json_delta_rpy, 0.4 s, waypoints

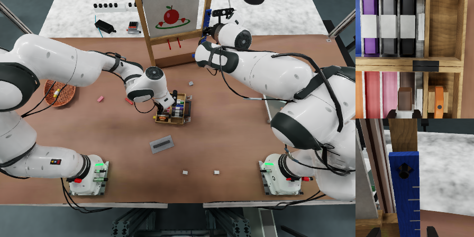R 692 -151 330, 85 18 -50, 21 -98 0, 46. L 330 125 75, -1 2 -100, -100 8 1, 16. Camera -58 18 928, 36 1 -93, 0 -100 -1

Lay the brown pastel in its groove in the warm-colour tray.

{"left": {"position": {"x": -2.0, "y": -3.3, "z": -14.5}, "rotation": {"roll": -1.0, "pitch": -0.2, "yaw": -0.7}, "grip": 0.00}}
